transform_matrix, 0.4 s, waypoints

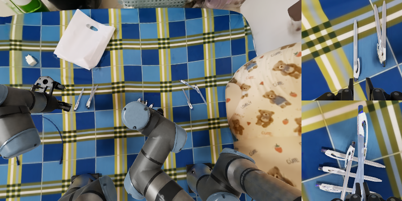R 364 -9 81, -1 1 -100, -95 31 1, 7. L 436 345 104, 0 0 -100, -38 -92 0, 22. Camera 370 -43 718, 10 -4 -99, -7 -100 3
right matrix: -0.310 -0.951 -0.008 0.364 -0.951 0.310 0.012 -0.009 -0.009 0.012 -1.000 0.081; gripper: 0.007
left matrix: 0.924 -0.382 -0.001 0.436 -0.382 -0.924 0.000 0.345 -0.001 0.001 -1.000 0.104; gripper: 0.022

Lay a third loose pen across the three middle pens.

right matrix: -0.525 -0.851 -0.007 0.359 -0.851 0.525 0.004 0.027 0.000 0.008 -1.000 0.081; gripper: 0.000
left matrix: 0.919 -0.394 -0.007 0.436 -0.394 -0.919 0.000 0.349 -0.007 0.003 -1.000 0.104
